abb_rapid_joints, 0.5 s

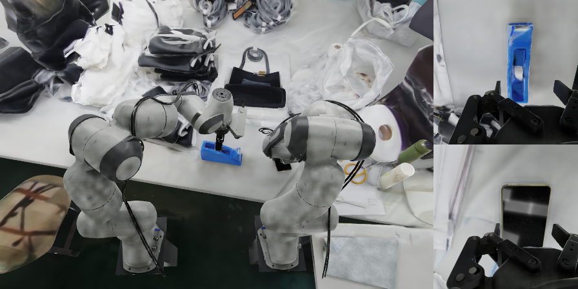R joints -2 10 -7 -160 4 169 -23, 367 -369 20, -1 0 -100, -15 99 0, 87. L joints 4 10 -47 -129 12 136 -131, 393 -55 166, 0 -1 -100, -98 19 0, 88. Camera -186 -25 1231, 47 -1 -88, -2 -100 0
T_ROB_R: MoveAbsJ [-2.1,9.7,-7.2,-159.7,3.9,169.4,-22.6], vmax, fine, tool0;
T_ROB_R: g_MoveTo 87.4;
T_ROB_L: MoveAbsJ [4.2,10.4,-47.0,-129.2,11.7,136.3,-131.0], vmax, fine, tool0;
T_ROB_L: g_MoveTo 87.6;

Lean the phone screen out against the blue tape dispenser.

T_ROB_R: MoveAbsJ [-2.8,12.9,-6.3,-158.6,4.7,171.7,-23.7], vmax, fine, tool0;
T_ROB_L: g_MoveTo 87.2;
